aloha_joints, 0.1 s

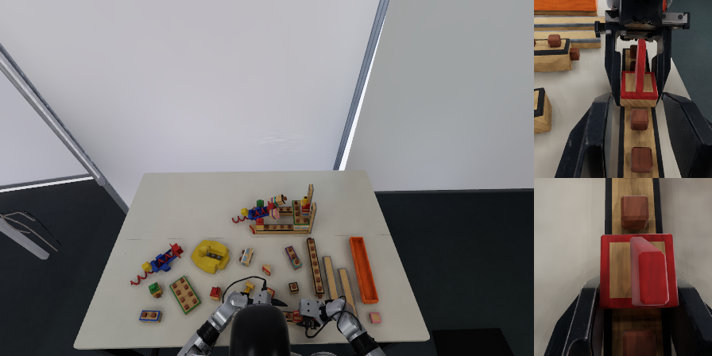R joints 2 -60 8 -23 16 16 63, 181 -128 23, 8 71 -70, 99 -12 -1, 31. L joints -26 25 -33 -13 -17 22 -55, 191 -76 74, -10 -96 -27, -99 10 3, 31. Camera -64 -9 1015, 67 -3 -74, -4 -100 0
[-0.460, 0.437, -0.581, -0.233, -0.294, 0.376, -0.962, 0.37, 0.035, -1.055, 0.138, -0.398, 0.277, 0.282, 1.095, 0.38]

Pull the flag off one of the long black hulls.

[-0.457, 0.427, -0.596, -0.239, -0.290, 0.371, -0.963, 0.37, 0.035, -1.055, 0.138, -0.398, 0.277, 0.281, 1.095, 0.23]
